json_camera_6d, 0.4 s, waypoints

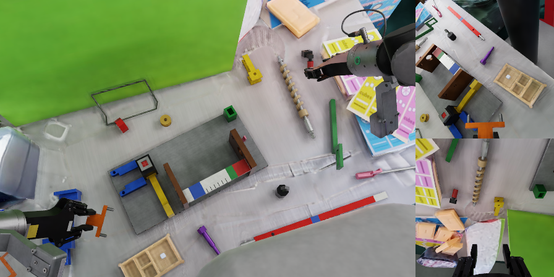R 230 -148 778, -24 -14 96, -88 44 -16, 38. L -241 163 752, 59 9 80, -27 96 9, 23. Camera 928, 0 -34 -94
{"right": {"position": [0.230, -0.148, 0.778], "rotation": [0.405, 0.886, 0.226, -0.882, 0.444, -0.158], "gripper": 0.038}, "left": {"position": [-0.241, 0.163, 0.752], "rotation": [0.763, 0.268, -0.588, -0.270, 0.959, 0.086], "gripper": 0.023}}

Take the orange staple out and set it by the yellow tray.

{"right": {"position": [0.230, -0.148, 0.778], "rotation": [0.405, 0.886, 0.227, -0.882, 0.444, -0.157], "gripper": 0.038}, "left": {"position": [-0.244, 0.179, 0.758], "rotation": [0.798, -0.039, -0.602, -0.036, 0.993, -0.111], "gripper": 0.000}}
